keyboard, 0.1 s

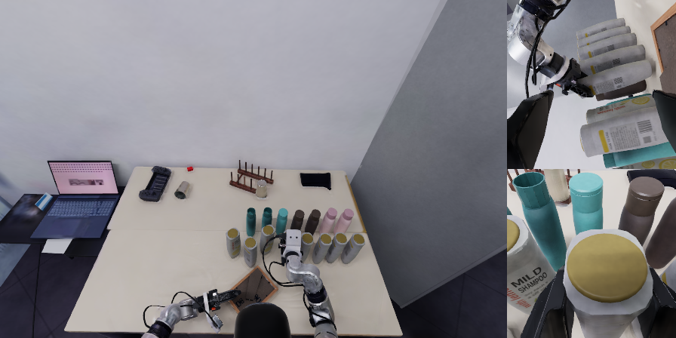R 150 841 446, 2 44 90, 100 0 -3, 36. L -40 885 260, 96 2 29, -10 96 26, 76. Camera 1009, 1 72 69, 100 -2 0

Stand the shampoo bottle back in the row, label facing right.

R> f2 x21
